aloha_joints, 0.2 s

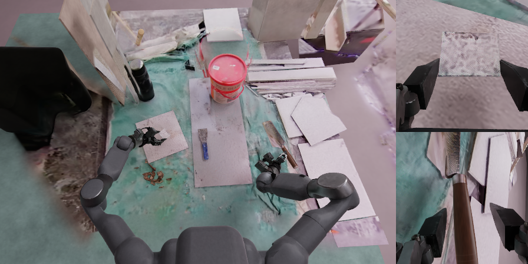R joints 29 38 -115 100 87 -30 66, 534 -459 89, 66 -54 -52, 33 -41 85, 51. L joints -7 -48 68 -48 -65 0 38, 687 258 60, 48 -57 -67, -77 -64 -1, 64. Camera 75 16 1383, 43 1 -90, -1 -100 -2
[-0.122, -0.842, 1.189, -0.831, -1.126, 0.008, 0.656, 0.72, 0.511, 0.668, -2.001, 1.751, 1.517, -0.524, 1.155, 0.58]

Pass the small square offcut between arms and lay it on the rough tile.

[-0.107, -0.858, 1.190, -0.802, -1.127, -0.010, 0.657, 0.26, 0.491, 0.691, -1.995, 1.706, 1.533, -0.509, 1.141, 0.57]
